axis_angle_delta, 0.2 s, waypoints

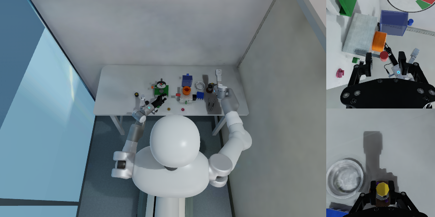R 717 -306 84, 74 6 -67, 8 -100 0, 19. L 550 62 122, 76 -62 -20, 26 0 97, 39. Camera -165 26 1303, 46 3 -89, 7 -100 0

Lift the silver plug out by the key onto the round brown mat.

right position: 0.0 0.0 -0.7; rotation: 0.95 0.30 0.05 0.2; gripper: 0.5
left position: 0.1 -1.7 0.2; rotation: -0.89 -0.02 -0.45 0.7; gripper: 4.0
